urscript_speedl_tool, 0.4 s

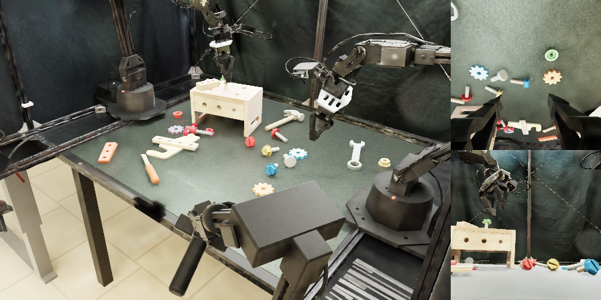R 218 438 854, -31 93 20, -49 3 -87, 57. L 4 411 1155, 27 95 -14, -10 18 98, 42. Camera 604, 0 50 87, 100 1 0

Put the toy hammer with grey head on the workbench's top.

speedl(in_tool([0.000, 0.000, 0.000, 0.00, 0.00, 0.00]), a=5) # right
rq_move(0) # right
speedl(in_tool([-0.249, 0.054, 0.048, -0.18, 0.02, -0.75]), a=5) # left
rq_move(68) # left
